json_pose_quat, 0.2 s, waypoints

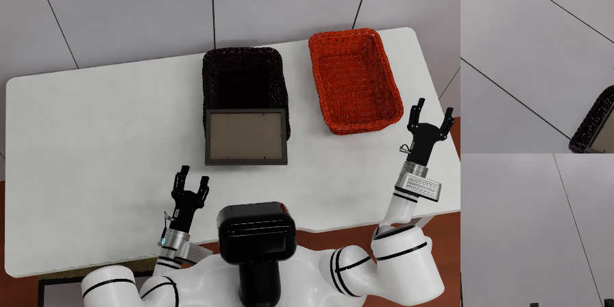R 394 -488 233, 81 -43 41, -40 -90 -16, 62. L 336 83 146, 92 -38 12, -15 -61 -78, 62. Camera -178 68 1402, 41 -6 -91, -13 -99 0
{"right": {"position": [0.394, -0.488, 0.233], "rotation": [0.128, 0.515, -0.178, 0.829], "gripper": 0.062}, "left": {"position": [0.336, 0.083, 0.146], "rotation": [0.186, -0.528, 0.399, -0.726], "gripper": 0.062}}

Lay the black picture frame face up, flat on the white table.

{"left": {"position": [0.332, 0.063, 0.138], "rotation": [0.187, -0.508, 0.445, -0.714]}}
